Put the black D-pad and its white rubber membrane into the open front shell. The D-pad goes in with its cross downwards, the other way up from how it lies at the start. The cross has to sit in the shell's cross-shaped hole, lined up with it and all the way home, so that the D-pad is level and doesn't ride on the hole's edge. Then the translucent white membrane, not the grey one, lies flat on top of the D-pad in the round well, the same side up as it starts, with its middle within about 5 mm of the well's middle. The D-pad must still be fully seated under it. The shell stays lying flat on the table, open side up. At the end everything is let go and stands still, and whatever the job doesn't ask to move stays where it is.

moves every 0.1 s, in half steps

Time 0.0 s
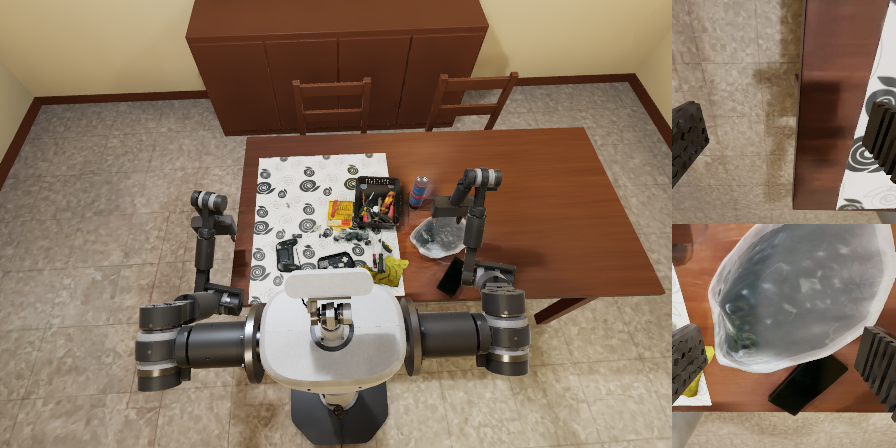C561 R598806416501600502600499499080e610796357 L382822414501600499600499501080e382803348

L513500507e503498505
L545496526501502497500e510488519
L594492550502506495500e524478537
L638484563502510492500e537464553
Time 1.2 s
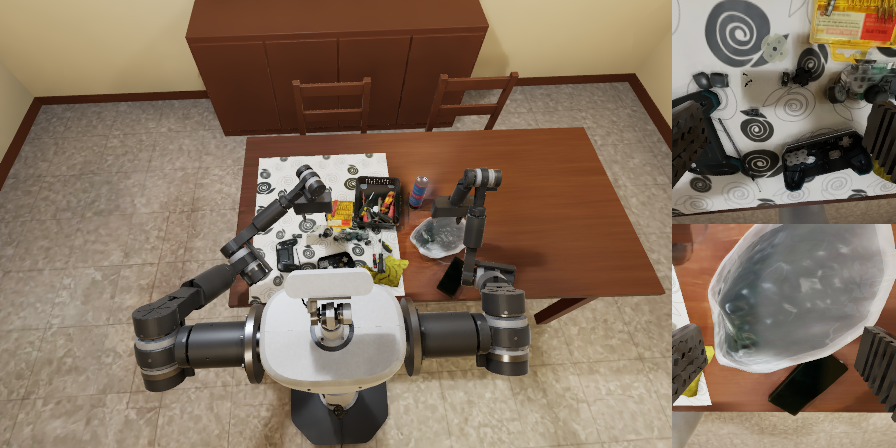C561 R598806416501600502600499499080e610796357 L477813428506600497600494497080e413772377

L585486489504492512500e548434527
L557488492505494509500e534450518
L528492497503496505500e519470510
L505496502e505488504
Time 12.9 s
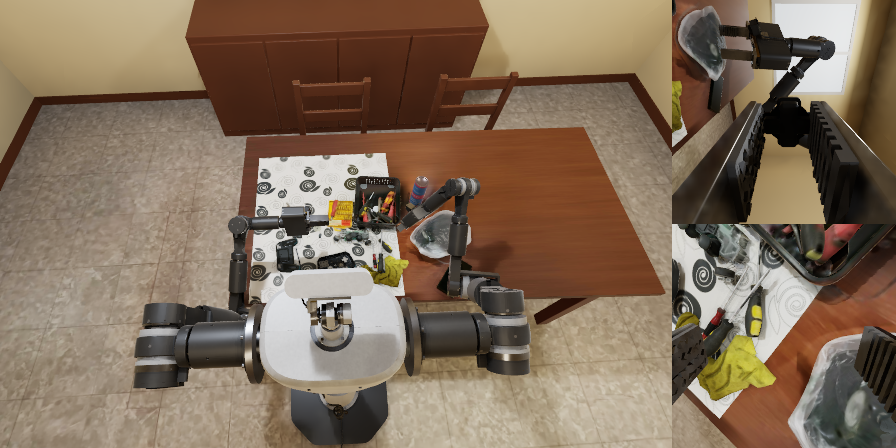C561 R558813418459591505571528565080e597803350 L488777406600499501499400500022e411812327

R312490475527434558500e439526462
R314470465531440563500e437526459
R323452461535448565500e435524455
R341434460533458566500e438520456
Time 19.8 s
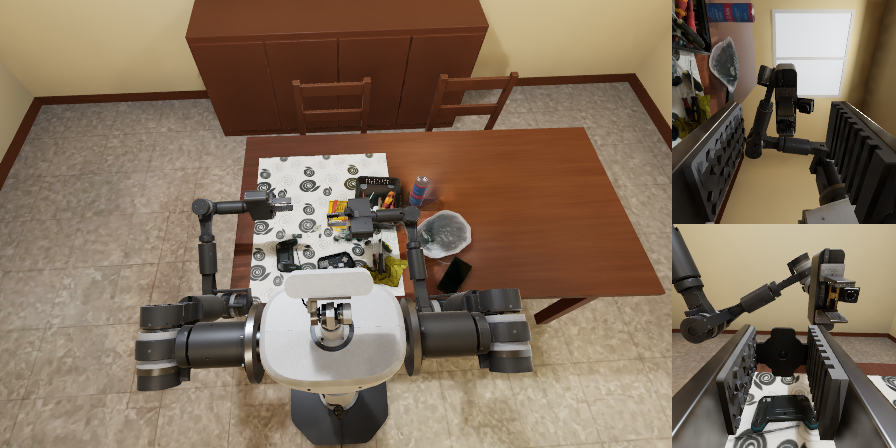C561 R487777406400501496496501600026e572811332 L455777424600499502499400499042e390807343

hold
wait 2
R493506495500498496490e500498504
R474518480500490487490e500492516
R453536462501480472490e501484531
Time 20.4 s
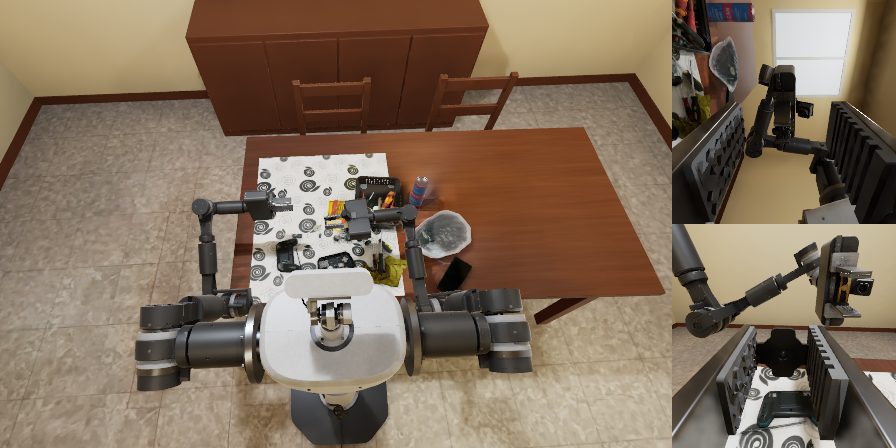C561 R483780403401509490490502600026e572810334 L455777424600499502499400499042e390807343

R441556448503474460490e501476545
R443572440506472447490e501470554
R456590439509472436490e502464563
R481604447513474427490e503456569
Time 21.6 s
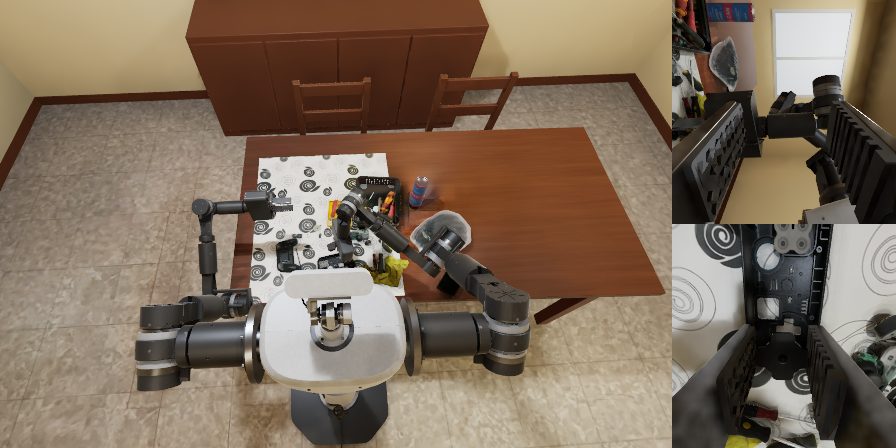C561 R499827397498600498476502597026e575785367 L455777424600499502499400499042e390807343

R513500511505500493490e499492507
R501500502
hold
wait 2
R503530501e505510493
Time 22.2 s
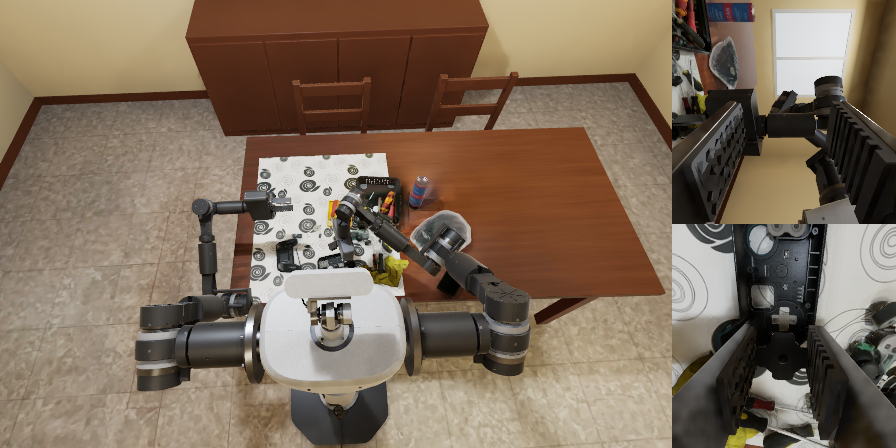C561 R500828398500600500476500597026e575785367 L455777424600499502499400499042e390807343

R505588502e515528476
R510600497e516532471
R510556493e509518484
R504514495
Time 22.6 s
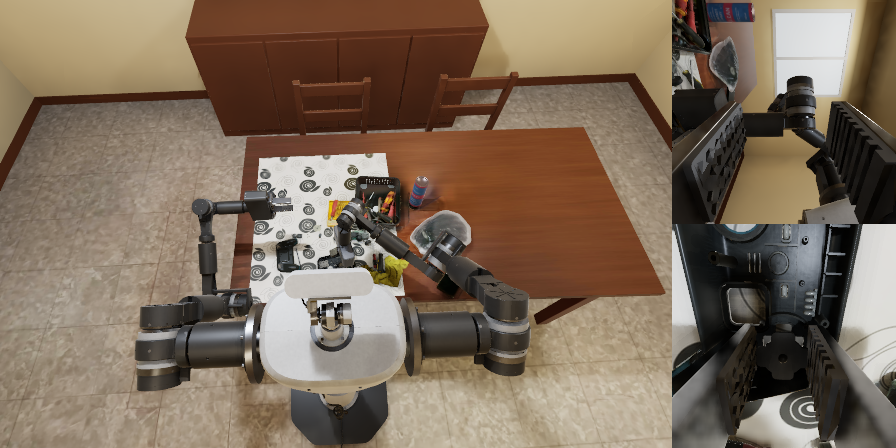C561 R501842398500600499476501597026e577789364 L455777424600499502499400499042e390807343

hold
hold
hold
hold
R503500501
hold
hold
hold
hold
R499500498
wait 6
R499500498
hold
hold
hold
hold
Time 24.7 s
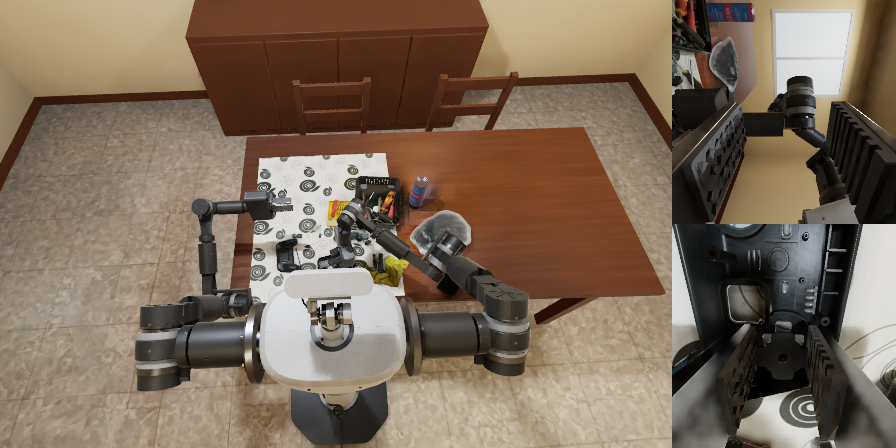C561 R501842398500600500476500597026e577789364 L455777424600499502499400499042e390807343

R500500500500500500514
hold
R500500500500500500496
R500500500500500500490
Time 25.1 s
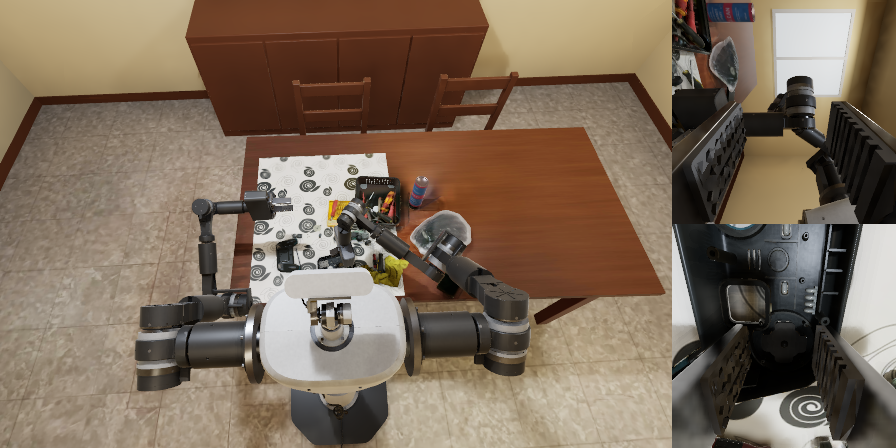C561 R501842398500600500476500597032e577789364 L455777424600499502499400499042e390807343

hold
hold
hold
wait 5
R499500498500500500470
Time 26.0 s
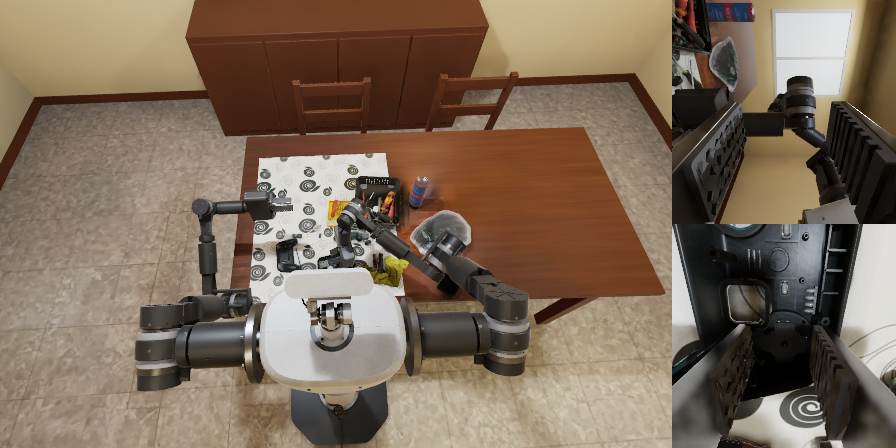C561 R501842398500600500476500597022e577789364 L455777424600499502499400499042e390807343

R500500500500500500470
R500500500500500500487
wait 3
R503500501
R507500501
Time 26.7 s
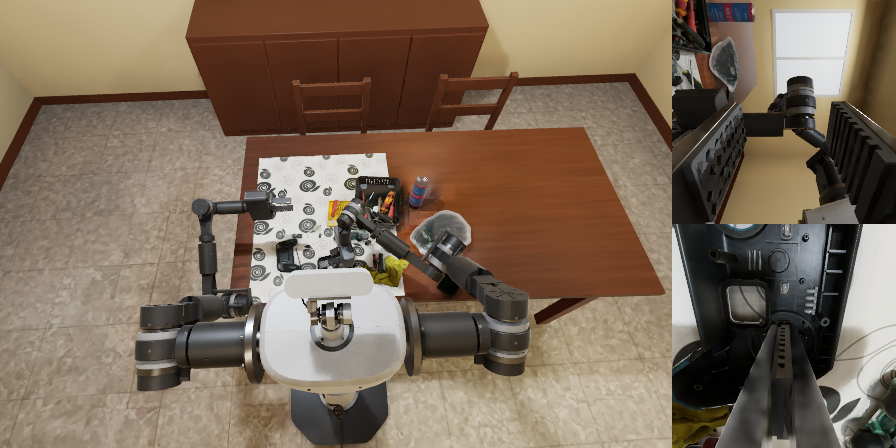C561 R502842398500600500476500597000e577789364 L455777424600499502499400499042e390807343

R507500501
R504502500
R502504499
R500506500
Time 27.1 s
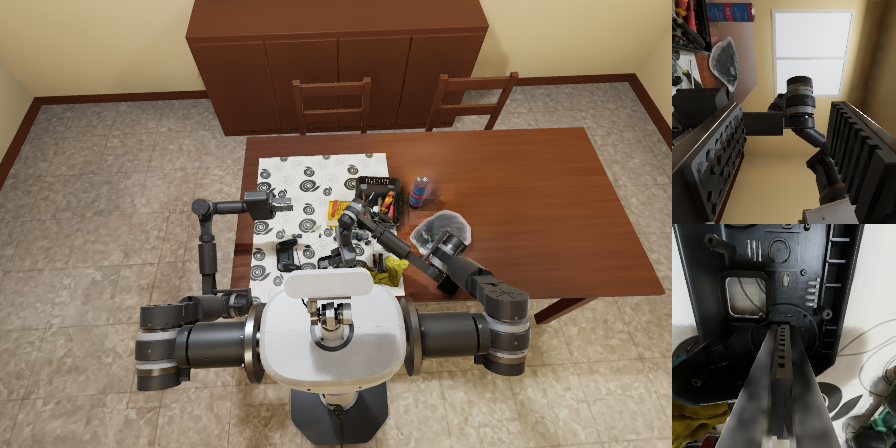C561 R502842398500600500476500597000e578789364 L455777424600499502499400499042e390807343

R500506500
R500506500
R500504500
R502504499
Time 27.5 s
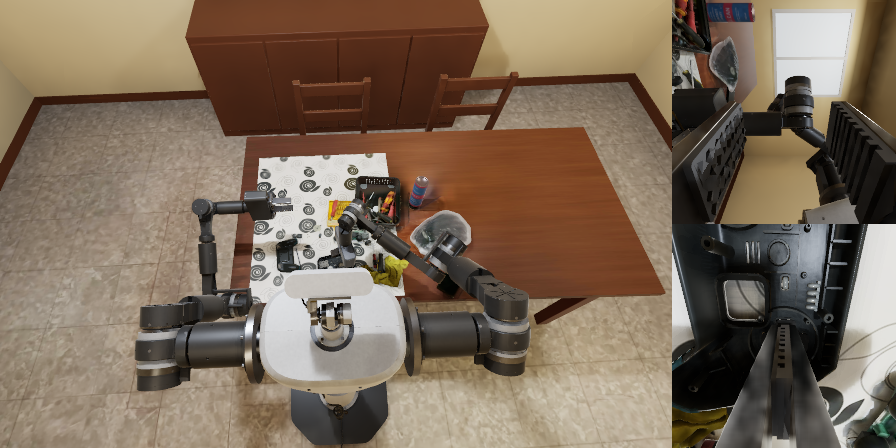C561 R502843398500600500476500597000e578790363 L455777424600499502499400499042e390807343

R502506499
R500506500
R500506500
R499504498
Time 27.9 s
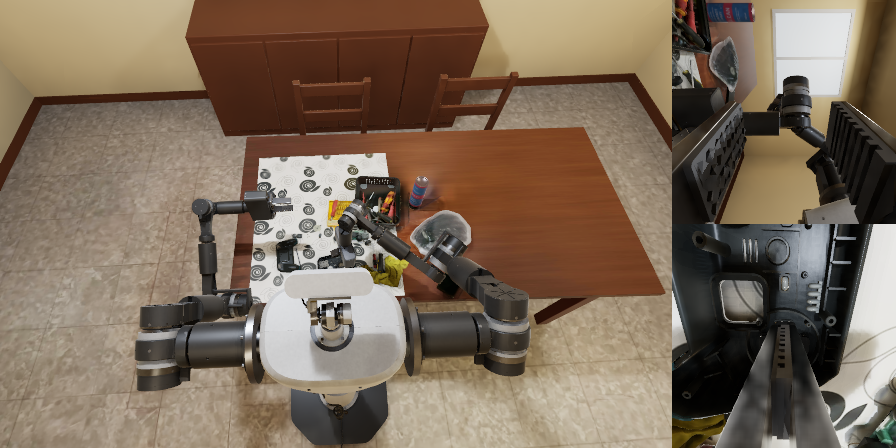C561 R502844398500600500476500597000e578790363 L455777424600499502499400499042e390807343

R502504499
hold
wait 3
R500488500
R500476500
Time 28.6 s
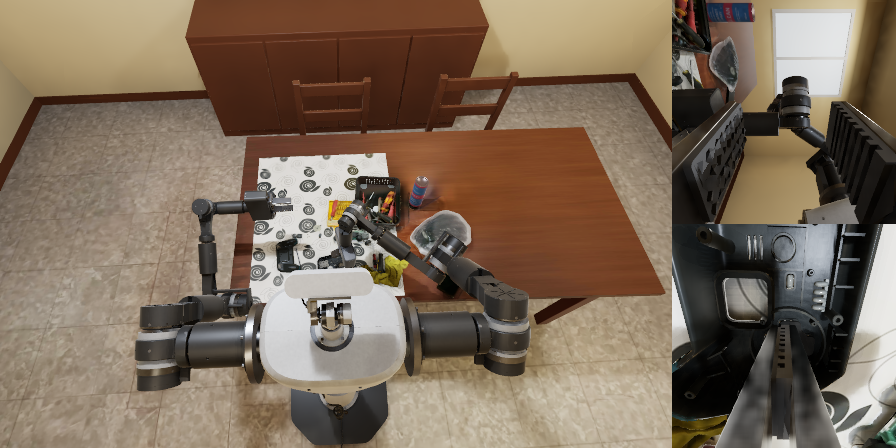C561 R503844398501600499476501597000e578790363 L455777424600499502499400499042e390807343

R498472501
R498470501
R498470501
R499482503
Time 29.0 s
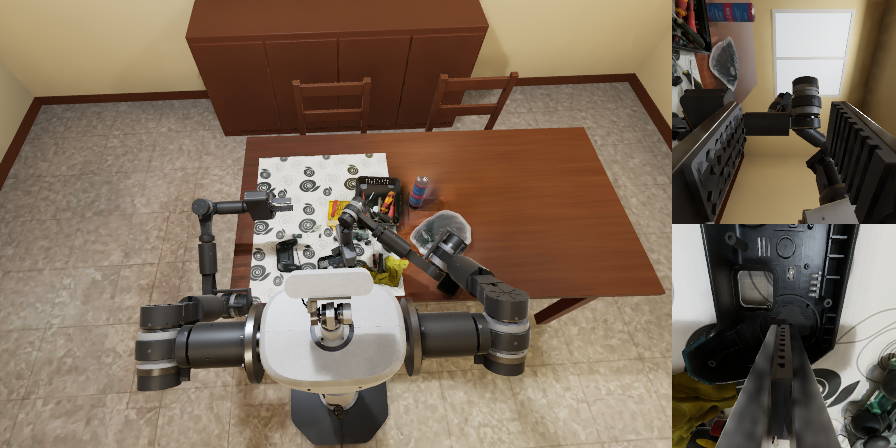C561 R503839398501600500476501597000e578789365 L455777424600499502499400499042e390807343

R499494503
hold
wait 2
R518492504e515500503
R566468510496502502500e555498509
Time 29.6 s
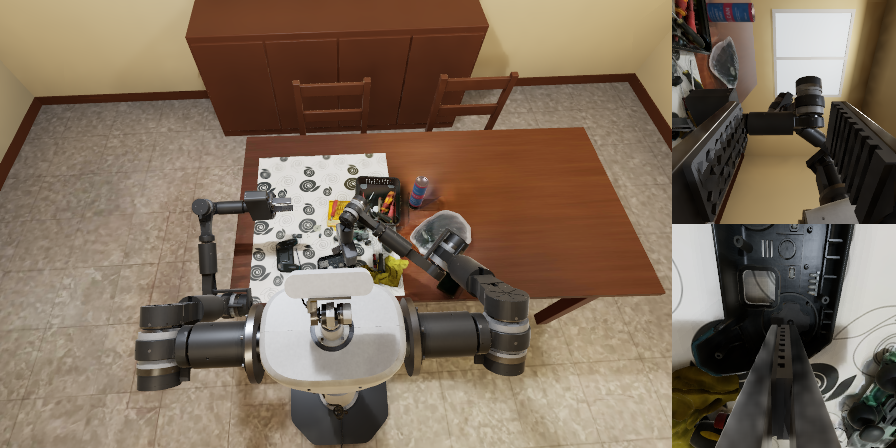C561 R506836398500600499476501597000e582788365 L455777424600499502499400499042e390807343

R621438515496504502500e603492515
R660420515e635484515
R674414512e644476507
R652426501505500497500e624474500
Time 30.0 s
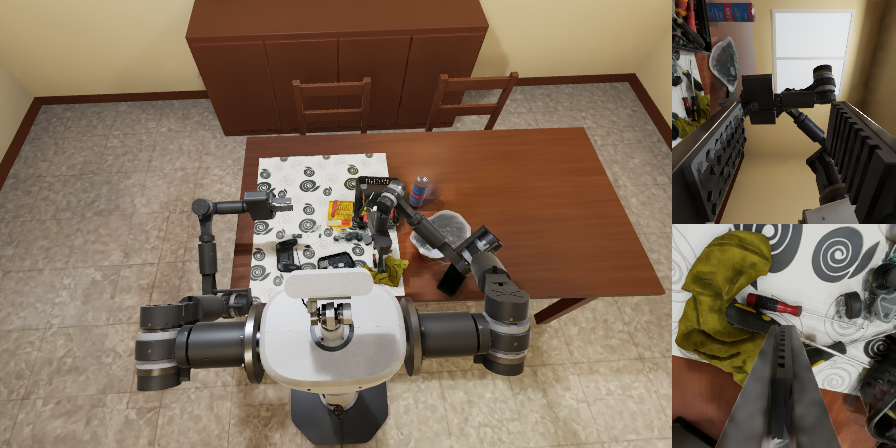C561 R536819399500600497477503597000e604785368 L455777424600499502499400499042e390807343

R603452497507500496500e584480496
R544482502e535490497
R510496502
hold
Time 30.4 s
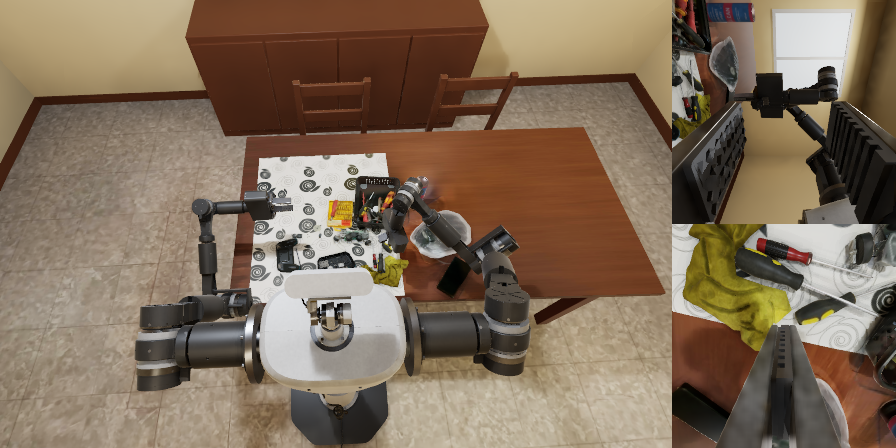C561 R546815399501600500477501597000e614783367 L455777424600499502499400499042e390807343

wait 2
L510506502499502503500e501498506
L533526503499506512500e507492517
L565550504501514522500e511484530
L590572500501520531500e517474545
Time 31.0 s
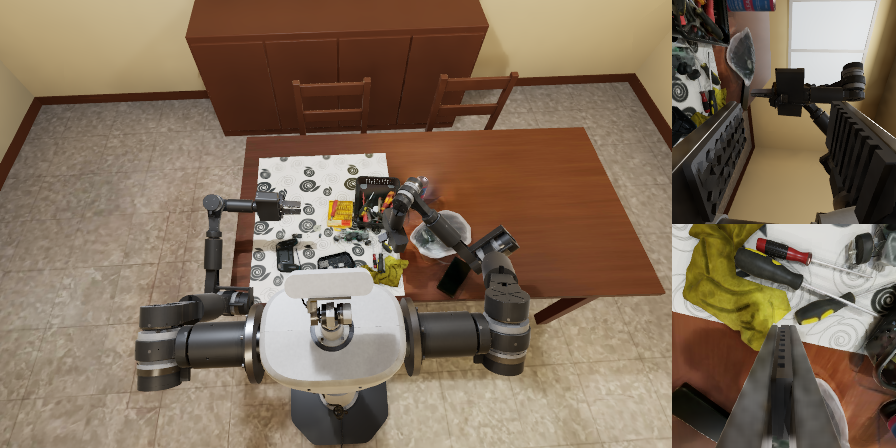C561 R546815399501600500477500597000e614783367 L465787424599511495511401500042e392804347

L604596495503524544500e524466553
L603612488506528554500e529458559
L589622484511530560500e532452565
L568630487519532569500e537446564
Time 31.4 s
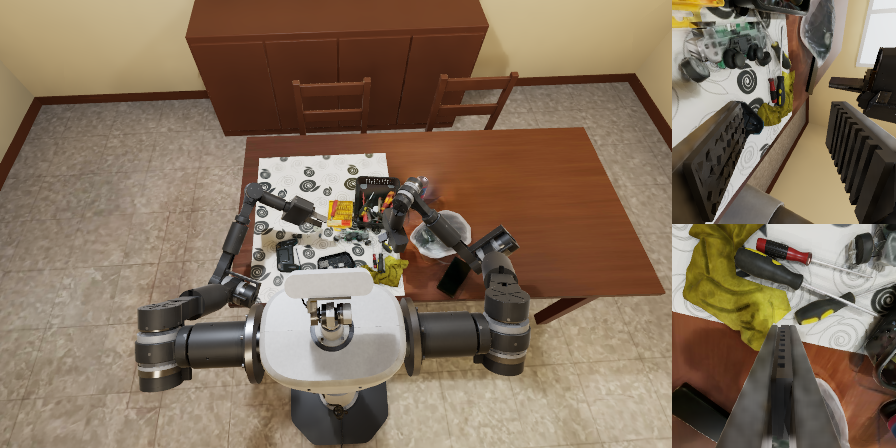C561 R546815399501600500477500597000e614783367 L484813422582552478551415488042e397796359

L536628495525534573500e538440563
L505614509530534573500e538438559
L477596528534530573500e540438554
L458570545536528567500e538442546
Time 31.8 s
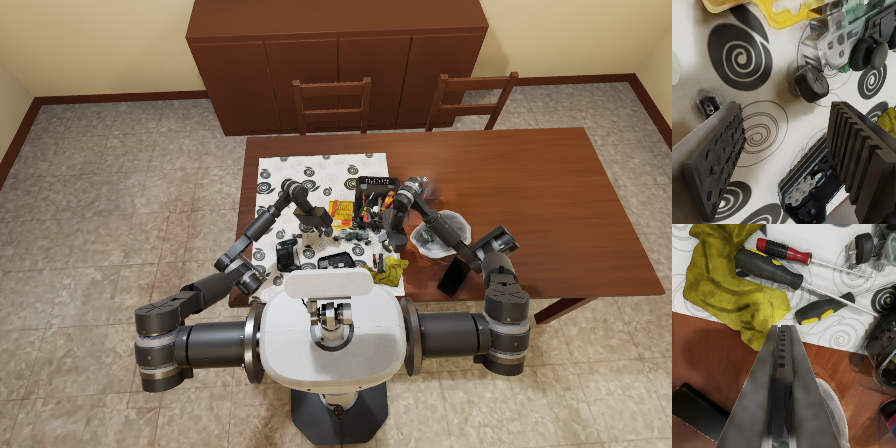C561 R546815399501600500477500597000e614783367 L483838425537591481581458458042e405784370

L451542553534526559500e533446537
L450522556531520549500e527454529
L462504547524514537500e519468519
L477498530514508522500e513480511
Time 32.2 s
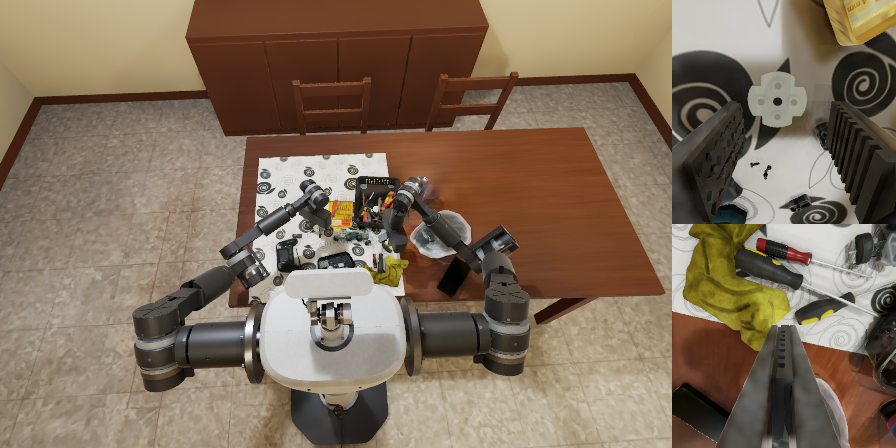C561 R546815399501600500477500597000e614783367 L473842435503600498582496443042e411775376

L494498510506504506500e505492504
hold
hold
hold
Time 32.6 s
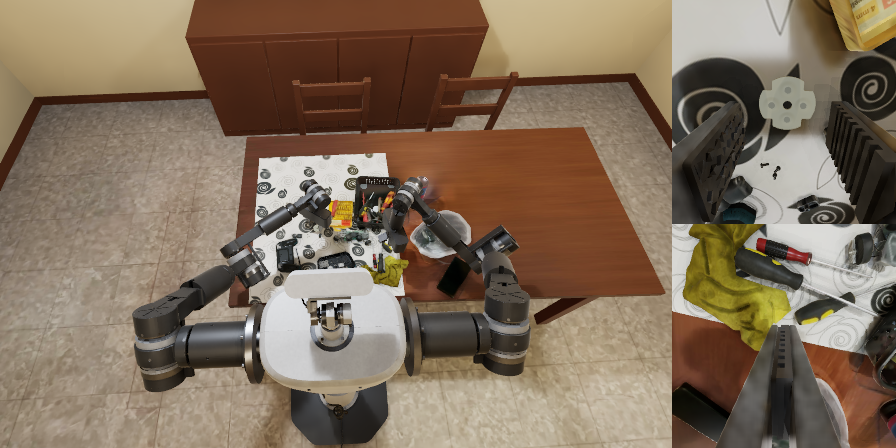C561 R546815399501600500477500597000e614783367 L473842436502600499581498442042e411775376

hold
L501504502
L501508502
L500508500
L500508500
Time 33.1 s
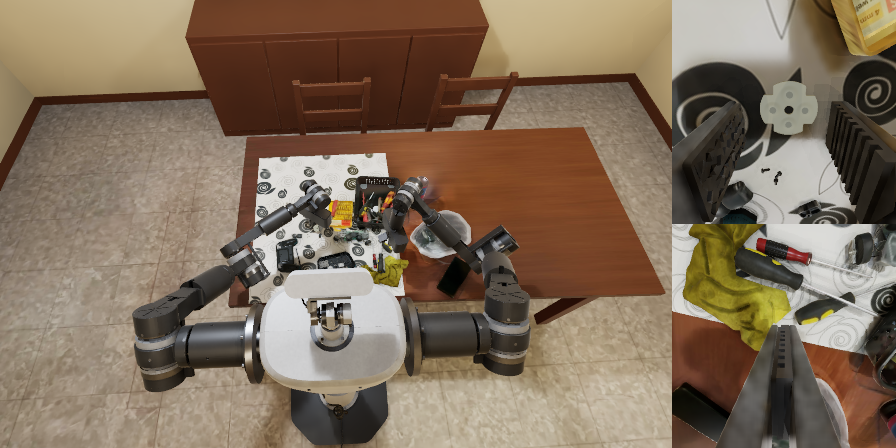C561 R546815399501600500477500597000e614783367 L473843437502600499581498441042e411775376

L500506500
L498506501
L500506500
L500504500
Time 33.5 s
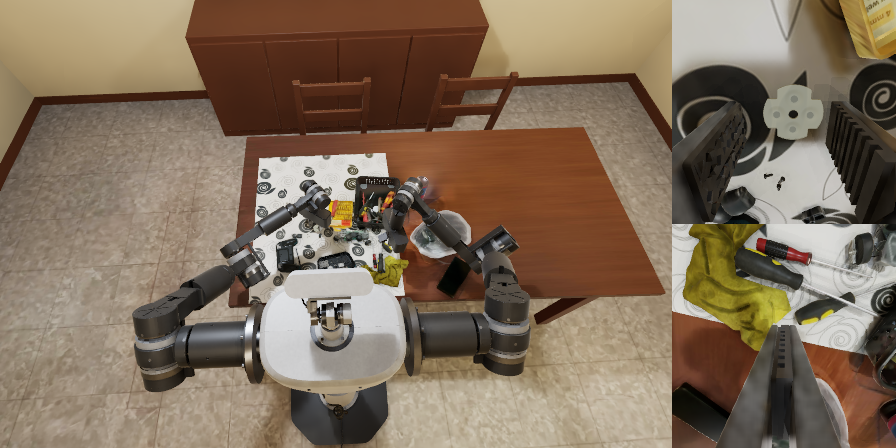C561 R546815399501600500477500597000e614783367 L473844437502600500581498441042e411775376

L500504500
L500504500
L500504500
L500506500
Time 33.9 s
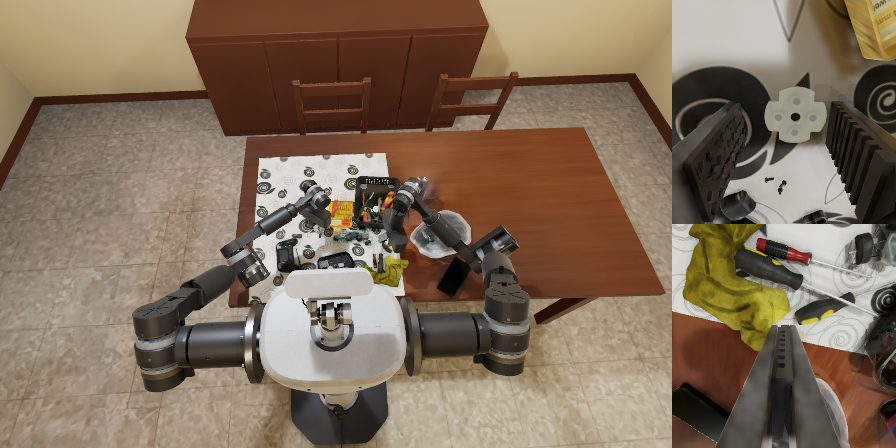C561 R546815399501600500477500597000e614783367 L473844437502600500581498442042e411775376

L500506500
L500506500
L500504500
L500504500
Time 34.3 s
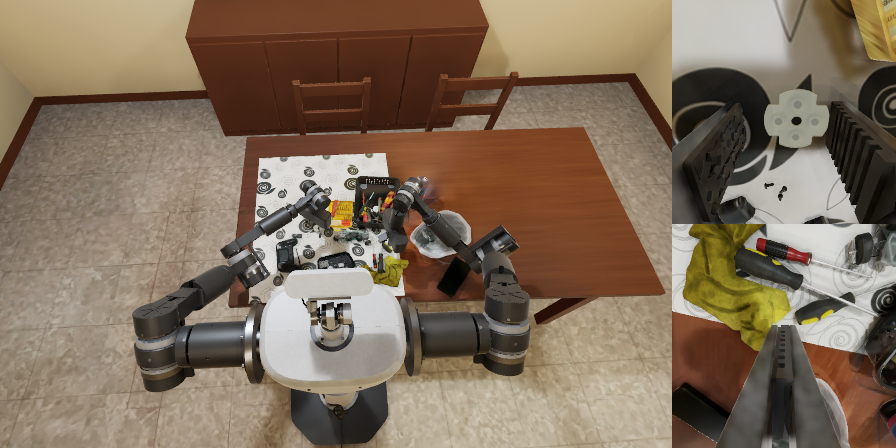C561 R546815399501600500477500597000e614783367 L473846438502600500581498442042e411775376

L500504500
L500504500
hold
hold
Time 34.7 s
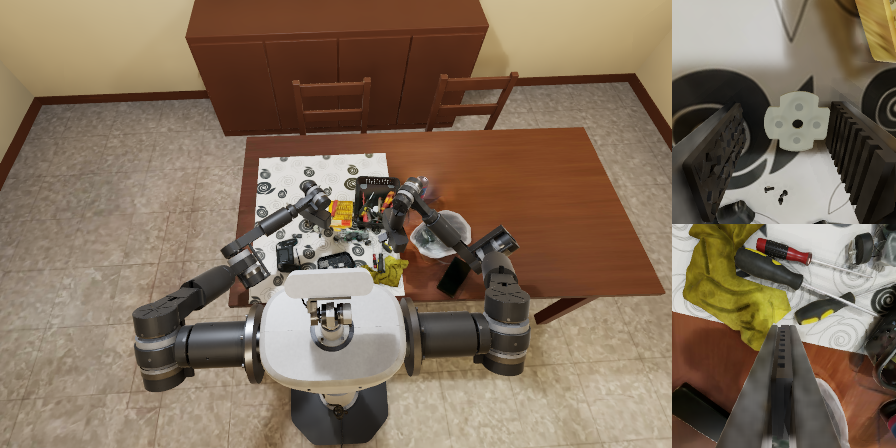C561 R546815399501600500477500597000e614783367 L473846438502600500581498442042e411775376

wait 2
L502500499
L503500496
L504500495
L503500496
L503500496
